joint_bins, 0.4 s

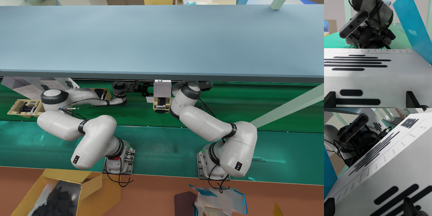R joints -120 -81 118 -112 136 48 -101, 514 -27 83, -14 98 -15, 76 1 -66, 89. L joints -108 -85 118 -125 -9 143 122, 507 117 86, 2 -99 -15, -100 -2 0, 89. Camera -100 -1 923, 46 4 -89, 5 -100 -2

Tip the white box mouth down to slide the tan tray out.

121 120 124 124 118 114 104 254 146 138 126 123 131 113 134 141
